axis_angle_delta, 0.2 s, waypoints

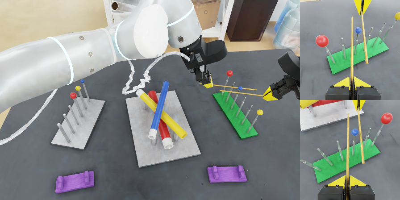R 614 -350 102, 9 48 -87, 98 -21 -1, 3. L 675 -175 103, -10 -48 -87, -98 20 0, 4. Camera 183 23 592, 66 -1 -75, -2 -100 -1

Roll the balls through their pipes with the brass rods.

right position: 0.0 0.1 0.6; rotation: 0.33 0.52 -0.79 0.1; gripper: 0.0
left position: 0.2 -0.2 0.6; rotation: -0.90 -0.42 -0.05 0.1; gripper: 0.0
